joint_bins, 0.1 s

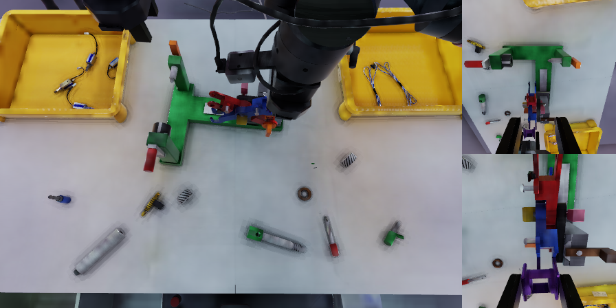R joints -83 -48 62 -97 -75 84 -106, 371 -84 187, 1 8 -100, 99 -11 0, 37. L joints -96 54 -54 -87 88 98 -50, 420 124 316, 0 -7 -100, 99 -10 1, 33. Camera 143 3 602, 29 0 -96, 1 -100 0

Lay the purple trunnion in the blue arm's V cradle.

128 128 128 127 128 128 129 0 128 128 128 128 128 128 128 186
